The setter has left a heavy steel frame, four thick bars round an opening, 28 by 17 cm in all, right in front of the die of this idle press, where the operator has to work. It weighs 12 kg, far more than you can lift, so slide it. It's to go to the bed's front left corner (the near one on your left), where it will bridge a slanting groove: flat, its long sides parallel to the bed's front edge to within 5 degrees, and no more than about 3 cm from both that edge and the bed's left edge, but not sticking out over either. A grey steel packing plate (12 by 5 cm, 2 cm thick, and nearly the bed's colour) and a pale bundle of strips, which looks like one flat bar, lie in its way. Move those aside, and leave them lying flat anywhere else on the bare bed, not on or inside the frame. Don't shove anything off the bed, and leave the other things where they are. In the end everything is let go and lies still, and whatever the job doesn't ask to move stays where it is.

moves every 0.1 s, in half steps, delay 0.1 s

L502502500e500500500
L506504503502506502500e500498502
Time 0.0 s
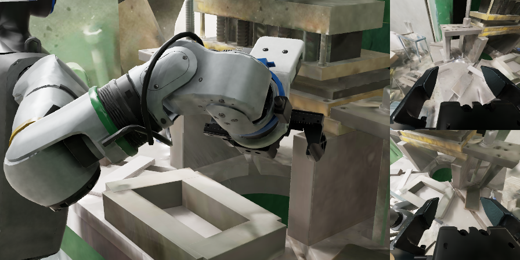C519 R525559396534558574590502457082e468549365 L435563520594526523525494403082e386580486

L513510504503512507500e499494506
L521516508506518511500e496490509
L529524509507522516500e496486511
L533534510507526517500e496484511
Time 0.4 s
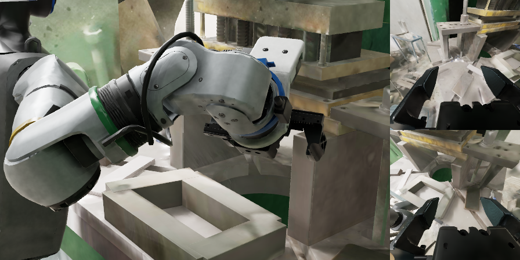C519 R525559396534558574590502457082e468549365 L437565520594529516518496402082e386580487

L537544507509530520500e496484513
L538554505508532522500e496484513
L536564500508534522500e498484514
L534572494506534521500e498484512
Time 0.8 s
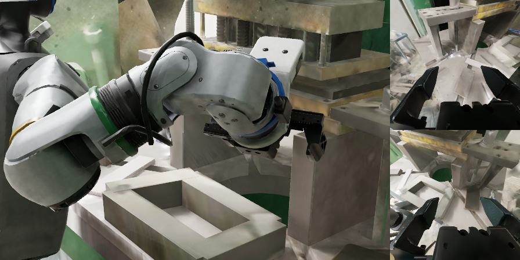C519 R525559396534558574590502457082e468549365 L444573521592539500499500400082e385577489

L526578488506536521500e498484512
L522580481506536521500e498484512
L514580478505534519500e498486512
L506576475503532517500e498486510
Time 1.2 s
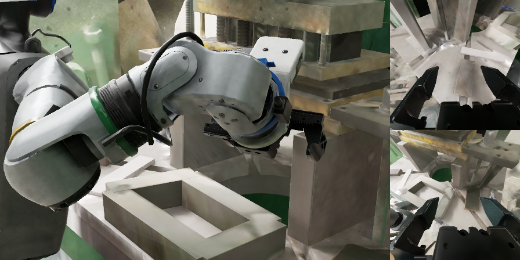C519 R525559396534558574590502457082e468549365 L448587518584551482478500402082e385574491

L501568474503528515500e499488508
L496556475504524513500e499490506
L495540481505520509500e499492506
L496522489503514505500e501494504
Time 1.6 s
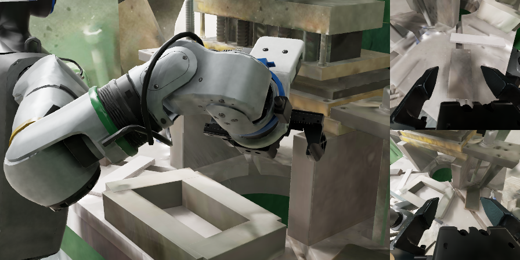C519 R525559396534558574590502457082e468549365 L448599513574559469463497407082e385572492

L499508496504506503500e500496502
hold
L501496504
L501494504
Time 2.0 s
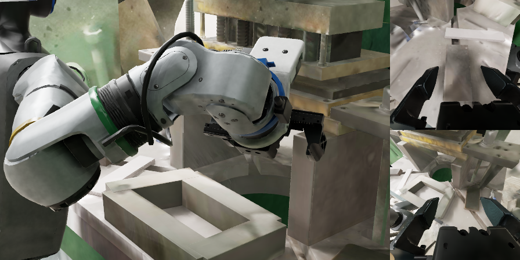C519 R525559396534558574590502457082e468549365 L448602512572560466460496409082e385572492

L501494504
L501494504
L501494504
L502496502
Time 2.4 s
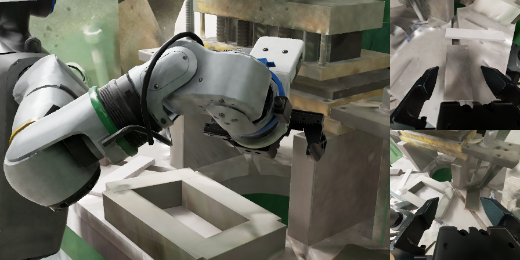C519 R525559396534558574590502457082e468549365 L448602512572561466459497409082e385572492

hold
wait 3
L502508500
L502516500
L502522498
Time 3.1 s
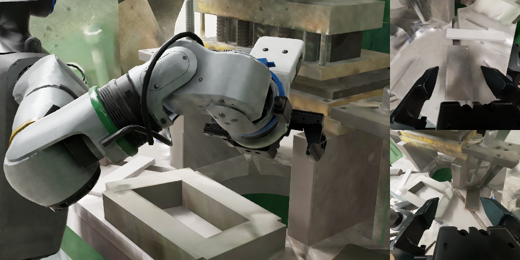C519 R525559396534558574590502457082e468549365 L448601512572561467459498409082e385572492

L501522496
L501520496
L501518496
L500516498498502498500
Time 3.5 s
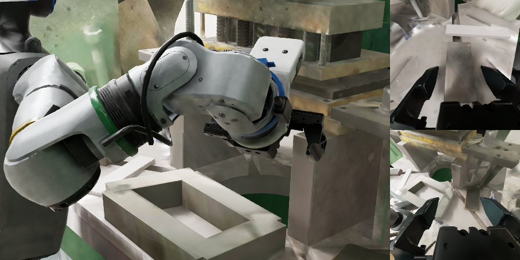C519 R525559396534558574590502457082e468549365 L448605512572561467459498409082e385573492

L500512498
L500510498e497494504
L501508496498500500460e497492504
L499506494496500499460
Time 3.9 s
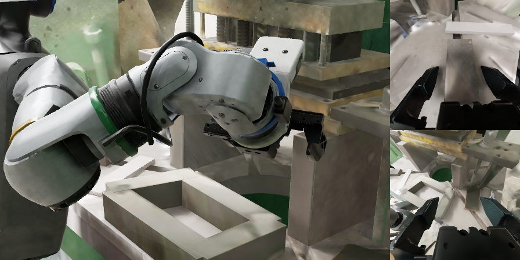C519 R525559396534558574590502457082e468549365 L448607513572561467459499409075e385574492

L501500494496500497460
L501500496496500499460
L501500496496500499460
L501500494496500499460
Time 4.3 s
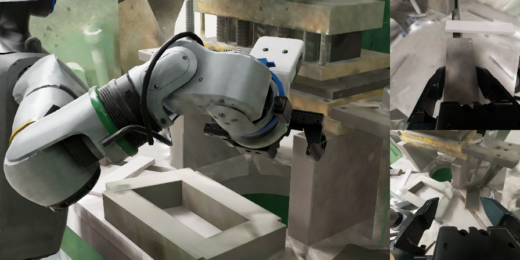C519 R525559396534558574590502457082e468549365 L448607513572561467459499409053e385573492

L501492496
L501484496
L501474496
L502464498
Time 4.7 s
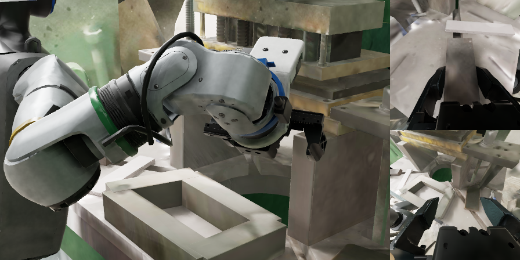C519 R525559396534558574590502457082e468549365 L448607512571562467460497408053e385572492

L506464501503504494490
L512468502506504491490
L514476502506504491490
L512480502505504493490
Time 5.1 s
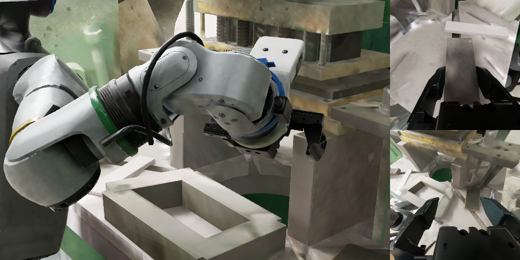C519 R525559396534558574590502457082e468549365 L447605512570563467461494408053e384571492

L512480502506504491490
L512480502506504491490
L510482502505504493490
L508488501503502494490
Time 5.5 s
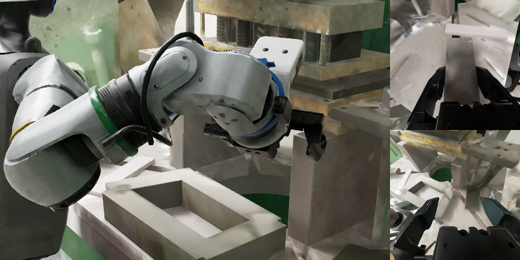C519 R525559396534558574590502457082e468549365 L447603512571562467460496408053e384570493

L504494501
hold
hold
hold
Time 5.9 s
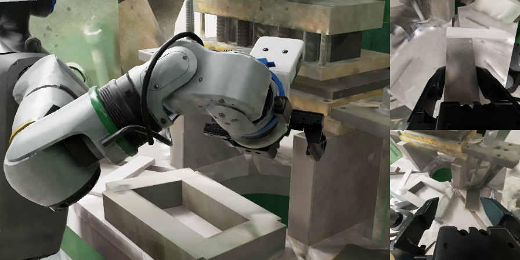C519 R525559396534558574590502457082e468549365 L448602512572561467460498409053e384570493

hold
L498500512501484506490
L494500525502468514490
L492502535501456516490
L491502539503454517490
L493502539504454513490
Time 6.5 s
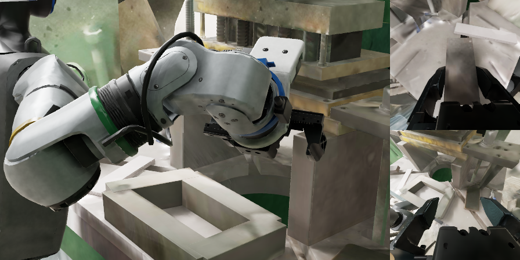C519 R525559396534558574590502457082e468549365 L447602516573566480476496403053e383569492

L491502539502454513490
L493504539503454509490
L495502540503456507490
L497502538504458503490
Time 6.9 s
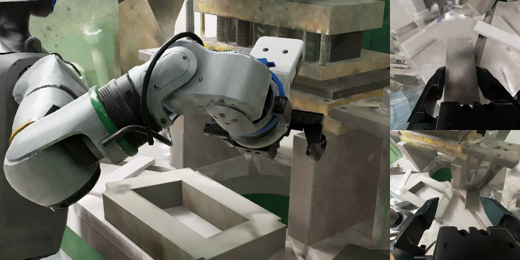C519 R525559396534558574590502457082e468549365 L447602522571570499503496400053e383570492

L499502540506460503490
L501504541506462501490
L503502541506466501490
L503502539506468499490
